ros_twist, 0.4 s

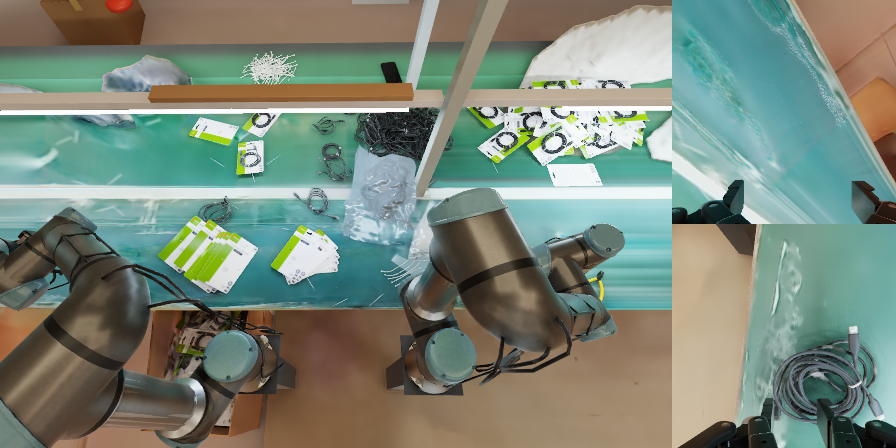R 229 -616 86, 2 -12 -99, 99 15 0, 39. L 239 848 242, 29 41 -86, -82 57 0, 88. Camera -97 -4 1089, 46 2 -89, 1 -100 -1

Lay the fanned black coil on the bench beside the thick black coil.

right_twist: {linear: {x: 0.011, y: 0.005, z: 0.002}, angular: {x: 0.00, y: 0.00, z: 0.04}}
right_gripper: {position: 0.039}
left_twist: {linear: {x: 0.000, y: 0.000, z: 0.000}, angular: {x: 0.00, y: 0.00, z: 0.00}}
left_gripper: {position: 0.088}
